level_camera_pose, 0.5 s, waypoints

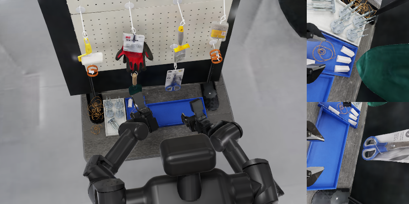R 165 1608 763, -29 66 70, 92 -1 38, 51. L -72 1682 806, -27 78 57, 90 0 43, 44. Camera 1761, 0 89 46, 100 0 0
R541902441471566570592499538051 L482920451473578557590500543044

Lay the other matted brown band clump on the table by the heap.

R541902441471566570592500538050 L478933457479578558594500534044
